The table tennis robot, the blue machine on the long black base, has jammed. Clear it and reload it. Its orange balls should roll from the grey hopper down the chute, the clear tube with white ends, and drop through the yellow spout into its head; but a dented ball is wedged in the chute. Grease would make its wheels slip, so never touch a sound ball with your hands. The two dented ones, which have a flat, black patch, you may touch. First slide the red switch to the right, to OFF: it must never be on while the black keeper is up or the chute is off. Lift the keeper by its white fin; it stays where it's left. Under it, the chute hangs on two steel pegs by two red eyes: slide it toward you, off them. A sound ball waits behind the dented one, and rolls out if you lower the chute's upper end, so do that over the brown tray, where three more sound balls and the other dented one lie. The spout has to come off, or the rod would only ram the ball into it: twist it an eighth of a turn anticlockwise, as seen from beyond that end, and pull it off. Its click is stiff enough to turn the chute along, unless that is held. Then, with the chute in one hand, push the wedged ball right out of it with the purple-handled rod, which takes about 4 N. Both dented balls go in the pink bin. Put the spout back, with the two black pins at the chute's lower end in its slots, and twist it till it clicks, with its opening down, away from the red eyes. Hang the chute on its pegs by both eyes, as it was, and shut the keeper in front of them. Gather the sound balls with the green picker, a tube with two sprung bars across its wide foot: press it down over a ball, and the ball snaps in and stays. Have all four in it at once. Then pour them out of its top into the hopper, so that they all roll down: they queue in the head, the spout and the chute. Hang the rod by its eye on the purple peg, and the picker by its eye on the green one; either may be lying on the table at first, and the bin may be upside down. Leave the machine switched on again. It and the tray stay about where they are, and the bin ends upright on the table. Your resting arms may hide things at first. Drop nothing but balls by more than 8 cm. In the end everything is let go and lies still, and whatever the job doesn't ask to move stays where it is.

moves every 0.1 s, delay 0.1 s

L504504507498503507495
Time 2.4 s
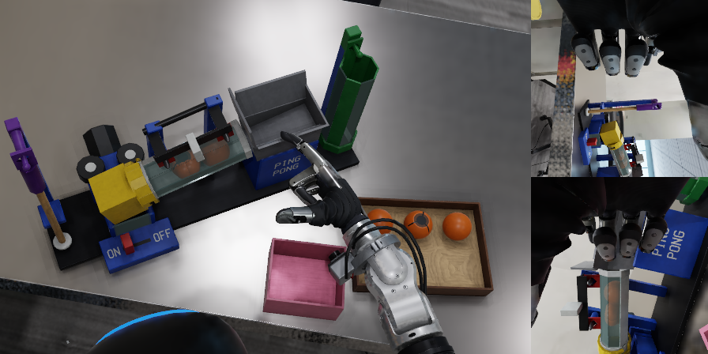C562 R521682345403476501502487401089e565680273 L445678275574475563437509577091e465671200

L508509515496505514495
L512513520494507520500
L513514521493508521500
L513514521493508521495
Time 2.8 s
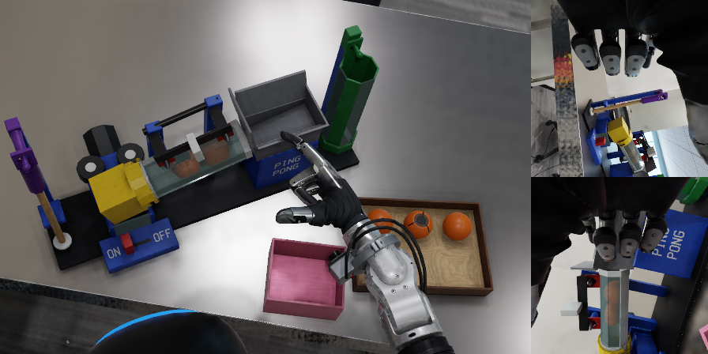C562 R521682345403476501502487401089e565680273 L448681281581493558442501581087e461674202

L513514521494508521495
L513515520494508521500
L513515520493508521500
L512514520493508521495
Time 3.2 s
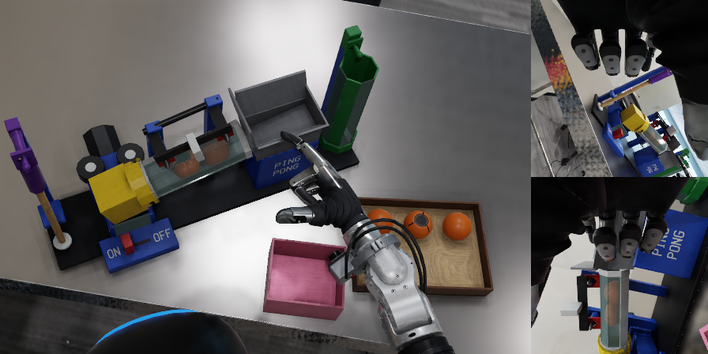C562 R521682345403476501502487401089e565680273 L453686289585518550451493587082e455677206

L512514521493507521495
L512514521494507521495
L512514521494507521500
L512513520494508521500
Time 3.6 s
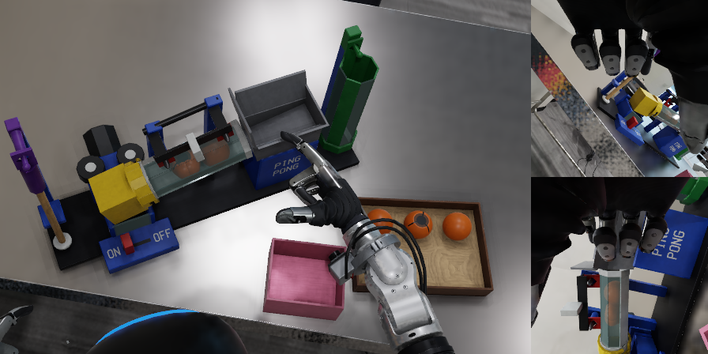C562 R521682345403476501502487401089e565680273 L457691296582542539462489592075e449680213

L512514520494507521500
L512515520493507521495
L512514520494507522495
L511515519493507522500
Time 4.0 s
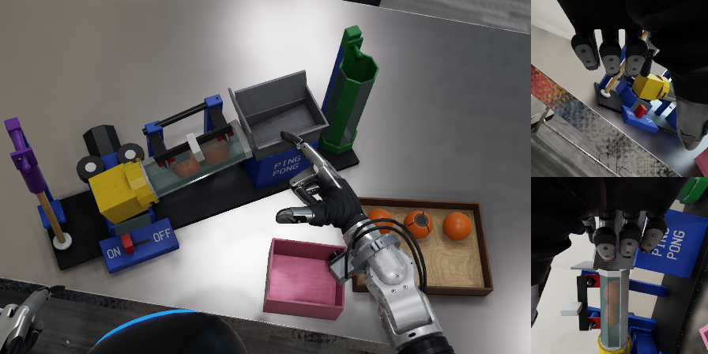C562 R521682345403476501502487401089e565680273 L461695303572563529474486596070e442682222

L511515519494507522500
L506511512495504514500
L504511511496504513500
L504509511496504513500
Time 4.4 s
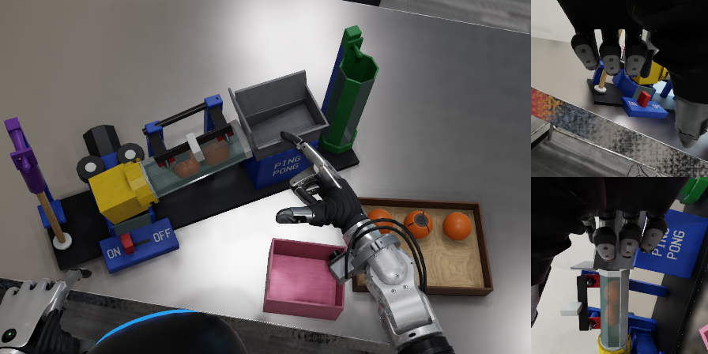C562 R521682345403476501502487401089e565680273 L465700308561577519484489598070e438684232

L505507514497504515500
L502505509498502511500
L501505507498502509500
L501503508499502508500
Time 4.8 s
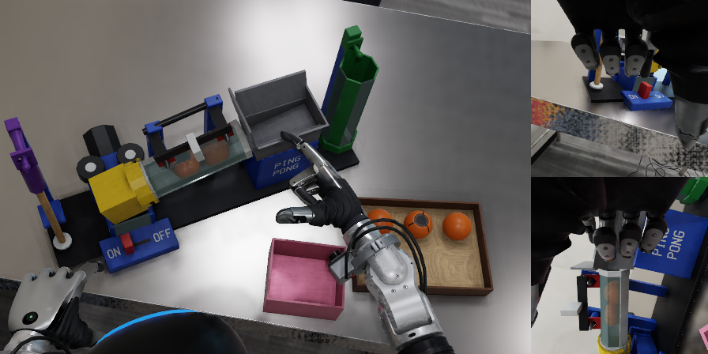C562 R521682345403476501502487401089e565680273 L467703311552585513490491599070e438685238

L501501510500502508500
L501502509500502508500
L501501509499502508500
L501501510500502509500
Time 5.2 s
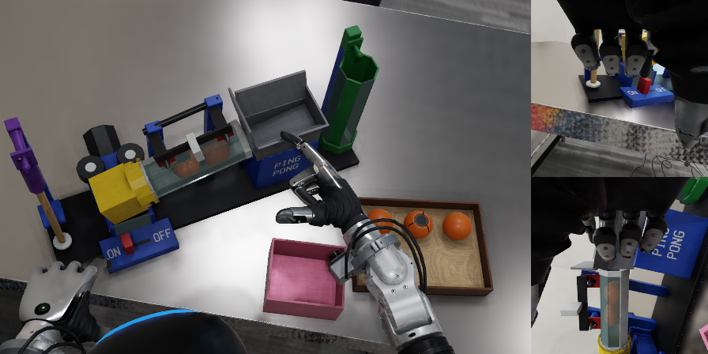C562 R521682345403476501502487401089e565680273 L468704313546588510494492600070e438685242

L500500508500501506500
L498498505501500504500
L497496504
L497495504502499502500
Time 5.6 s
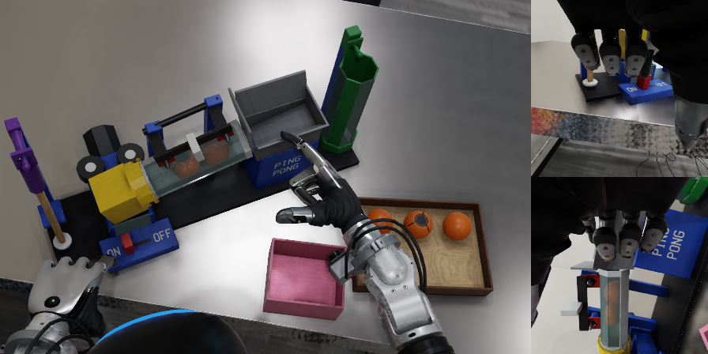C562 R521682345403476501502487401089e565680273 L469706314542591507496494600070e438685244

L498495504503499502500
L498494505503499502500
L498494505503500502500
L498494505
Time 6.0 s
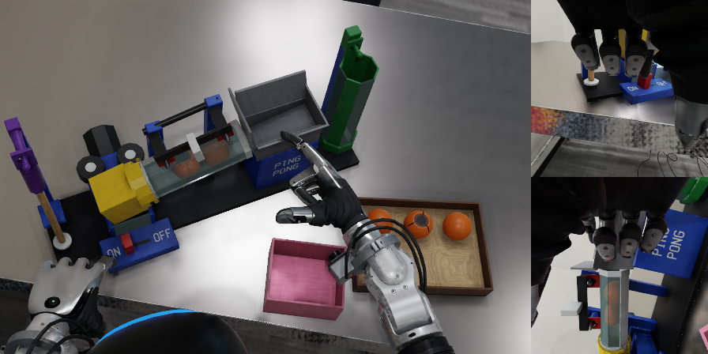C562 R521682345403476501502487401089e565680273 L468706314541591507495494600070e438685244

L498494504
L498494504
L498494505
L497494505
L497494504
L498494504
L497494505
L497494505
L497494505
L497494505
L497494505
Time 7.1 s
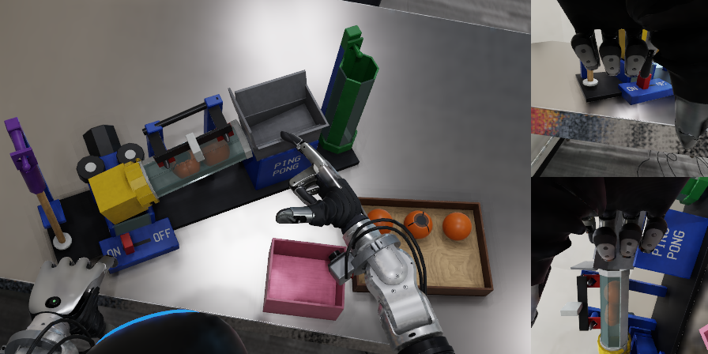C562 R521682345403476501502487401089e565680273 L469706314541591507496494600070e438685245

L498495503
L498497502
L498498502
L499498501
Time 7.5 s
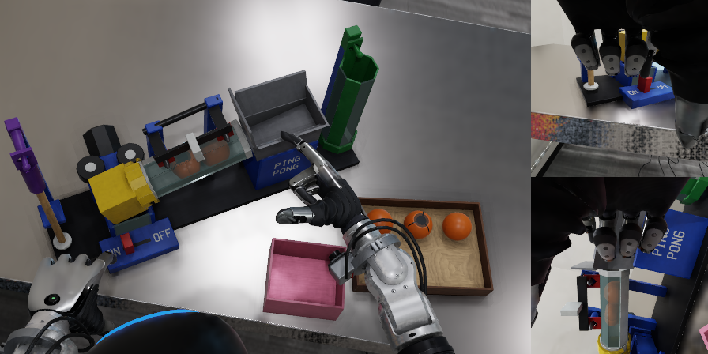C562 R521682345403476501502487401089e565680272 L468705315541591508496493600070e438685245

L499498501
L499498501
L499498501
R505495489496503506494 L496507511501498501500
R510489478491506513494 L494517521
R509485476487508518493 L500521521501498501500
R505475483489508520495 L510520514
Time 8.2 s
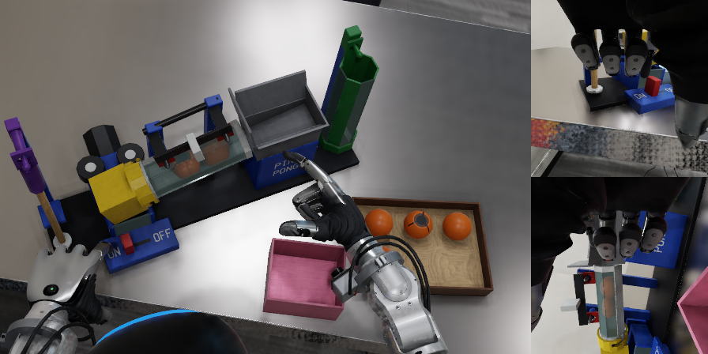C562 R523684338406469510498474404082e566680267 L467708320539591511493491599070e439686248

R495473493490506520492 L516511510
R490479499487505519495 L516506508
R483484503485503517492 L516503507
R477487503483501516494 L518502506
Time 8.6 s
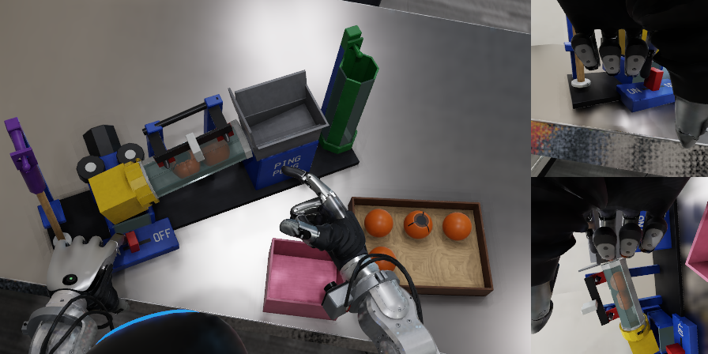C562 R520679337415454524498458409071e566680264 L472711324539591512493490599070e443688252

R471491501482498513493 L513502503
R470494499483496511500 L507502501
R476495498487496508500 L504501499
R480495497490496506500 L503501499
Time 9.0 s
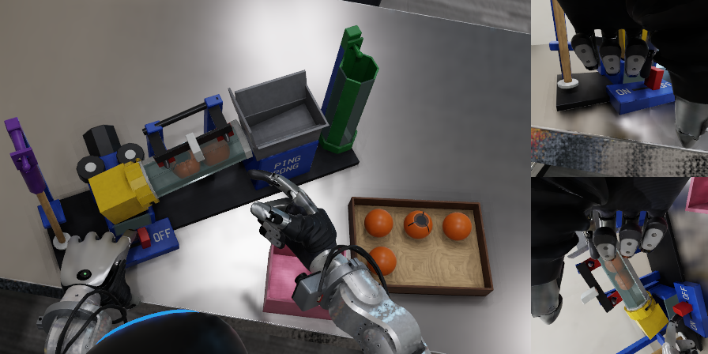C562 R511678337419450531506440420064e564682268 L474711325539591511493491599070e445689254

R484495497493496505500 L503500500
R485494497495496504500 L503500500
R488494498496497503500 L503500500
R490494499497498503500 L503500500
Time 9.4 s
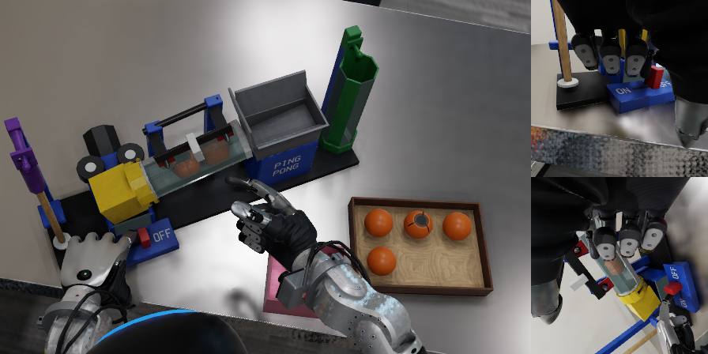C562 R506678335419451532512434426064e562683272 L474711325539591511493491599070e445689254

R491494499497498503500 L503500500
R491493499497498503500 L503500500
R491493499497498503500 L503500500
R493494499498499503500 L503500500
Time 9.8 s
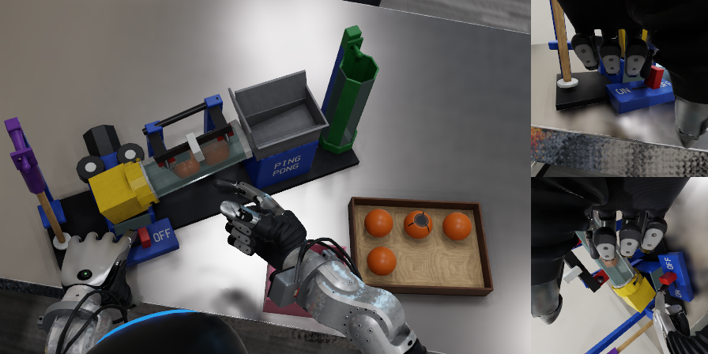C562 R503678335419451532515430430064e561683274 L474711325539591511493491599070e445689254

R496494500 L502500499
R498494501
R499493501502500503500
R499493502502501503500
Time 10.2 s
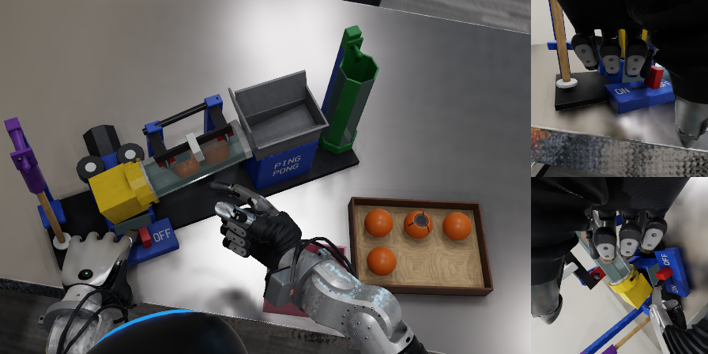C562 R502678334418452532515429431064e561683275 L474711325539591511493491599070e445689254

R500493502502501502500
R500493502
R501493502
R500493502
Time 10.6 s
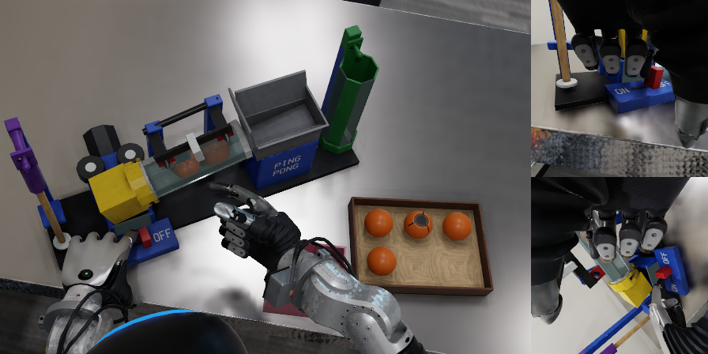C562 R501678334418452532516429431064e561683275 L474711325539591511493491599070e445689254

R500493502502501502500
R500493502502501502500
R500493502502501502500
R500493502502501502500
R500493502502501502500
R500494502
R500496501
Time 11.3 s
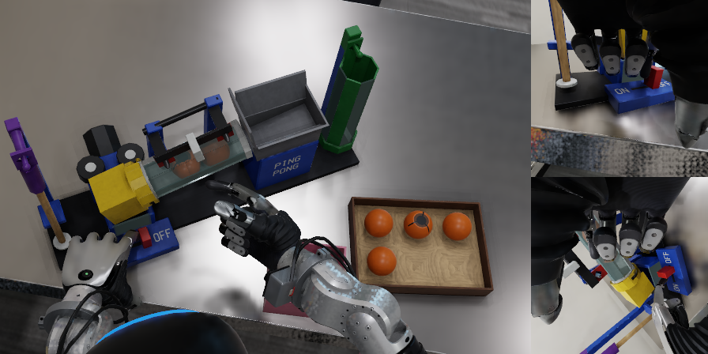C562 R501677335419450531516430430064e561683275 L475711325539591511493491599070e445689254

R500497501
R500498500
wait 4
R496498511 L495496494
R491497522500501502500 L489491488
R490494521 L484486478
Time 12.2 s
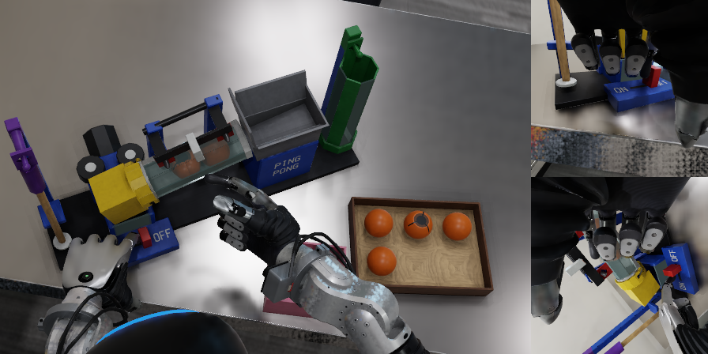C562 R500675338420448530517432429064e560683277 L475711322539592509497491600070e443688251

R493492513 L480482473501497499500
R495492506 L484485477501497499500
R496487503 L484482478502497499500
R496481502 L482483474501497499500
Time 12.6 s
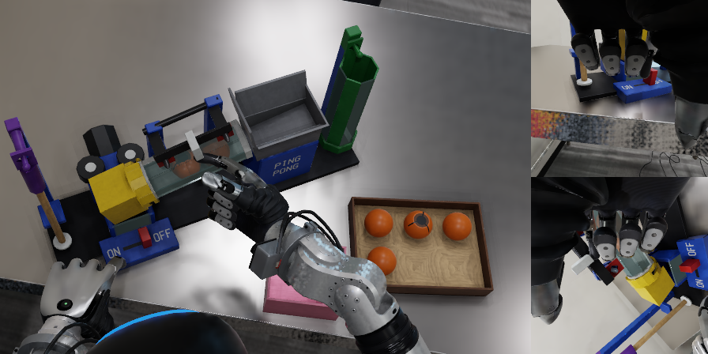C562 R497672341420449532516430430064e557683283 L470706313539591510497491600070e439686243

R497482501 L484486478
R495480503 L490489491502498499500
R494479506 L493494500502497499500
R491476510 L493498502501497500500
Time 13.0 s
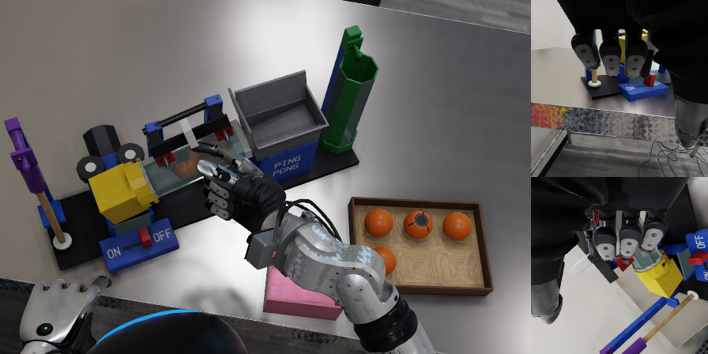C562 R495665342420448532517431429064e555681288 L468703307540591510497490599070e437683237

R491480514 L493500501500497500500
R494488511 L493500501500497500500
R498496506 L493500502500497500500
R506502489 L493500502500497500500
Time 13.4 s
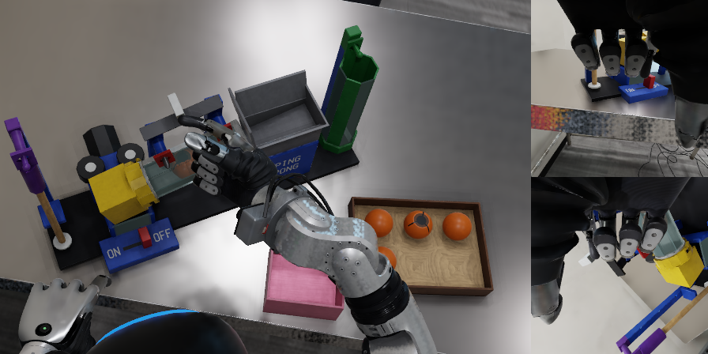C562 R493660345421448532517431430064e554679293 L468703307540591510497490599070e437683236

R512503474 L493501501499496501500
R511500477 L492501501500496501500
R508509486500500500505 L493501501499496501500
R508524495497501499505 L493500502500497501500
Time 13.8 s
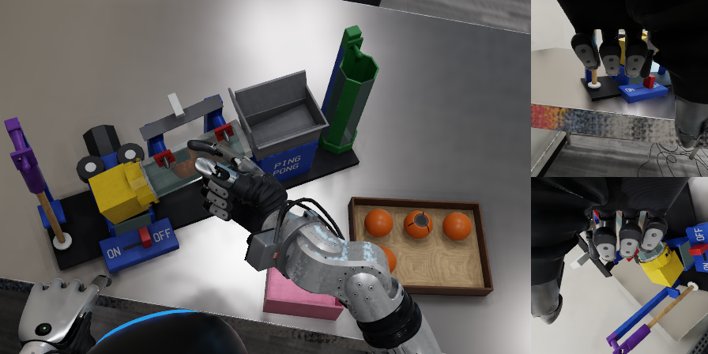C562 R496662338420449533517429431064e557681287 L468703307541591510496491599070e437683236

R508528497497502499500 L493500502500497501500
R505527500497501498505 L493501501500497501500e504503497
R503526502497501498505 L493501501500497501500e504504497
R503526503497501497500 L491501502500496501500
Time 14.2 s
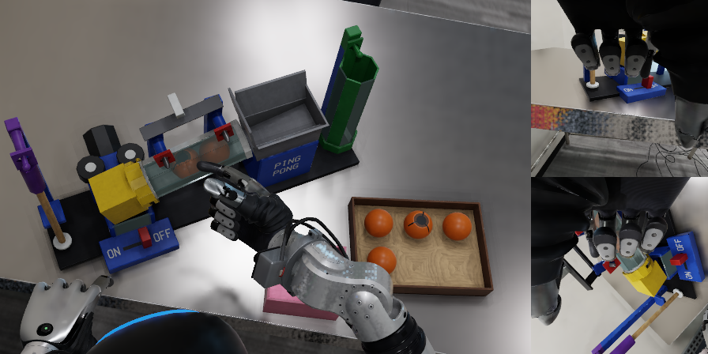C562 R499673337420452536515426435067e558683281 L469702306542590510497490599070e437684236

R502522502498501498500 L490501502500496502500
R500518503497501498500 L491502501499496501500
R499515503497501498500 L491502501499496501500
R499513503497501498500 L491501501499497501500
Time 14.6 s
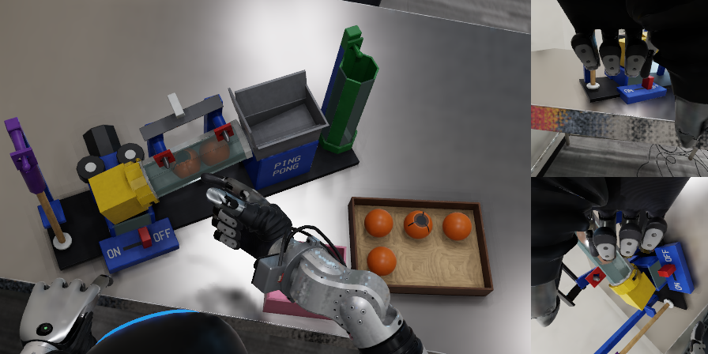C562 R499679337419456539512423438067e558684279 L468702307541591510497490599070e438684236

R499510503498501498500 L492502501499497501500
R498509503498501499500 L492502501499497501500
R498509503498501499500 L493502501499496500500
R498509503498501499500 L493502501499496500500
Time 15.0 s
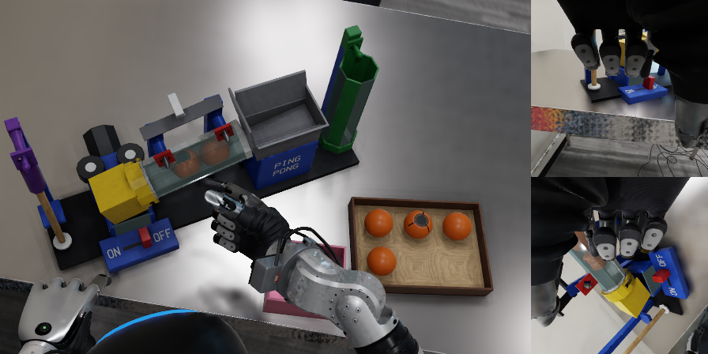C562 R499683338419458541511421440067e557684279 L468702307540591511497490599070e438684236

R499507503 L493502501499496500500
R499504502 L493502501499497501500
L493502501499497501500
L493502501499497501500e503502498
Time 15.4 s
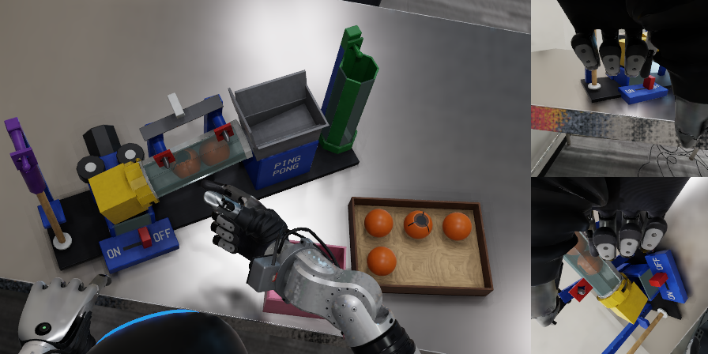C562 R499684339419459542510420441067e557684279 L468702307541591511497490599070e438685236

L493502501499497501500e503502498
L492501502500496501500
L491501501500496501500
L491501501500496501500
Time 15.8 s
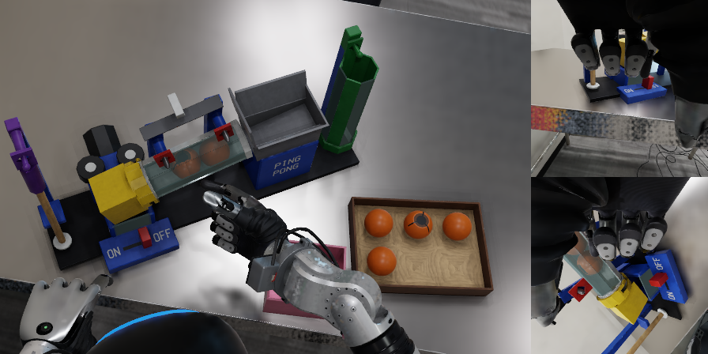C562 R499684339419459542510420441067e557684279 L468702307541591510497490599070e439685236

L492501501500497501500
L492501501500497501500
L492501501500497501500
L492501501499496501500
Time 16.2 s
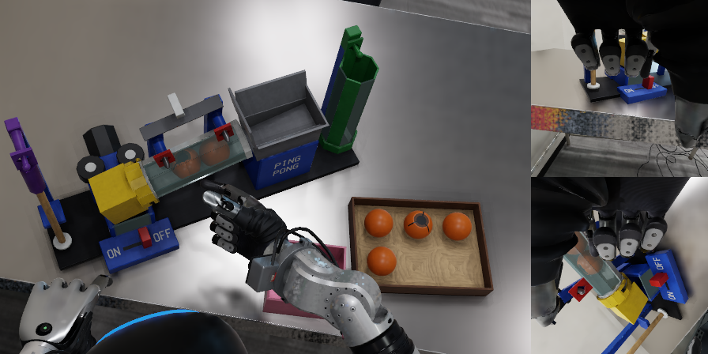C562 R499684339419459542510420441067e557684279 L468702307541591510497490599070e439685236

L492501501499496501500
L492501501499496501500
L493501501500497501500
L493501501500497500500
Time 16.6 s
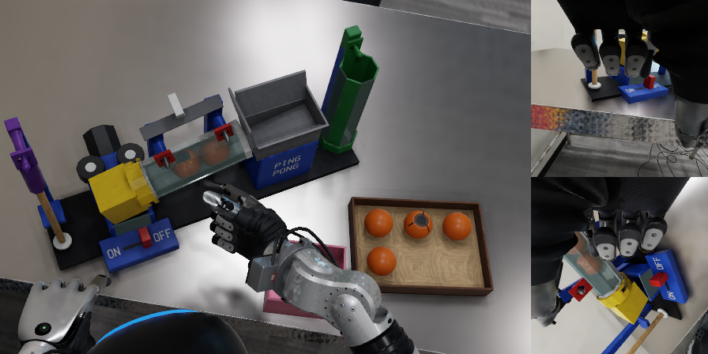C562 R499684339419459542510420441067e557684279 L468702307541591510497491599070e439685236

L494501502500497500500
L493501502500497501500
L493502501499497501500
L493502501499497500500
L493502501499497500500
L493502501499497500500
L493501501500496501500
